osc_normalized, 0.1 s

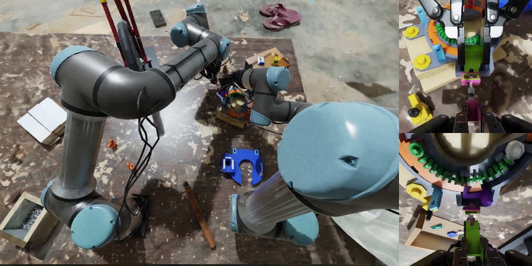R 594 -119 147, 56 44 -70, -61 79 0, 20. L 638 -84 83, -39 -30 -87, -60 80 0, 17. Camera 82 12 780, 36 -3 -93, -1 -100 2

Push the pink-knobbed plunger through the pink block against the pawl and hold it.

[0.000, 0.000, 0.000, 0.000, 0.000, 0.000, 1.00, -0.010, -0.010, 0.000, 0.000, 0.000, 0.000, 1.00]
